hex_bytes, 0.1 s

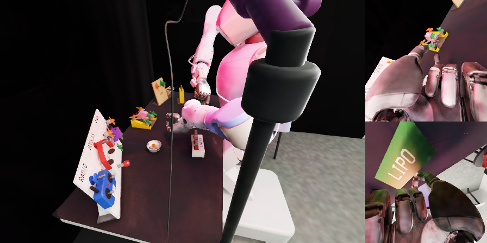R 147 497 960, -4 100 0, 9 0 100, 6, tips -45 -82 194, -43 -94 193, -28 -75 101, -8 -76 93, 11 -84 84. L -83 478 737, -53 10 84, 4 100 -9, 26, tips -47 78 194, -46 111 193, -28 79 96, -7 80 91, 13 87 82. Camera 597, 0 55 83, 100 0 0

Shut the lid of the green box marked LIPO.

7F57FF810800800800F2A800800800800800800800800800800800800800800800800800800800800800B59800800800800800800800800800800800800800800800
